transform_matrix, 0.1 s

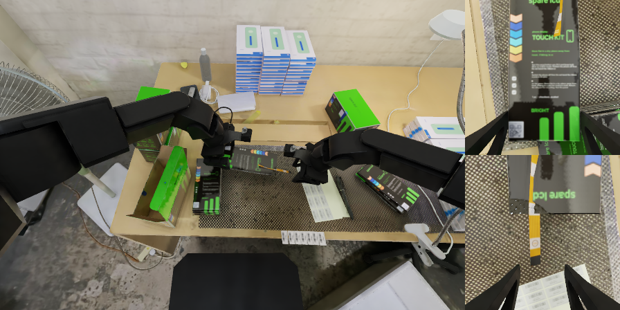R 479 -174 80, 8 38 -92, 98 -18 1, 49. L 524 29 106, -6 -40 -91, -99 17 -1, 78. Base. Camera 217 23 647, 50 -1 -87, 0 -100 1
right matrix: 0.164 0.983 0.077 0.479 0.908 -0.181 0.378 -0.174 0.386 0.008 -0.923 0.080; gripper: 0.049
left matrix: -0.156 -0.986 -0.061 0.524 -0.899 0.167 -0.404 0.029 0.409 -0.008 -0.913 0.106; gripper: 0.078
base: 0.000 0.000 0.000

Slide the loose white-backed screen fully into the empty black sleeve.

right matrix: 0.167 0.984 0.069 0.473 0.910 -0.180 0.374 -0.176 0.381 0.000 -0.925 0.076; gripper: 0.050
left matrix: -0.156 -0.986 -0.061 0.524 -0.898 0.167 -0.407 0.028 0.412 -0.008 -0.911 0.107; gripper: 0.060
base: 0.000 0.000 -0.001
